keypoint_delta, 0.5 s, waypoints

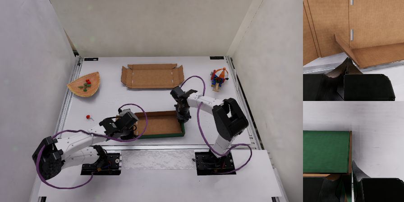R 166 934 404, -1 100 6, 100 1 5, 8. L -117 904 311, 22 90 37, 96 -27 7, 0. Camera 937, -1 86 51, 100 1 0

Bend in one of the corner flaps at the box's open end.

R502500498512500498496500498 L494438552498497506498497506
